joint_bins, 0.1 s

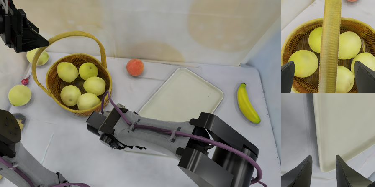R joints 62 109 71 -61 34 14, 203 -36 47, 43 -38 -82, 64 -51 57, 24. L joints 25 110 130 -89 56 64, 392 283 312, 54 -66 -52, -77 -64 2, 61. Camera 5 1 700, 48 2 -88, 2 -100 -1

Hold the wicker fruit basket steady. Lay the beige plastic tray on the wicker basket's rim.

128 128 128 128 128 128 72 128 127 126 129 128 127 176
